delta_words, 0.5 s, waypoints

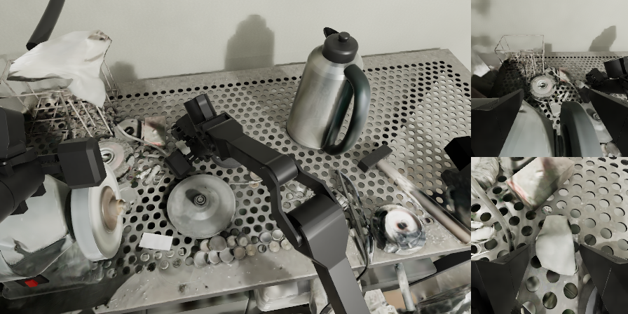R -119 649 469, -46 79 41, 67 0 75, 64. L -271 352 253, -11 56 82, 99 -1 14, 86. Camera 666, 1 82 57, 100 -1 0

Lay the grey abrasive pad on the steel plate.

R left 1 down 3 away 1 tipaway 0 close 13 L right 0 tipaway 0
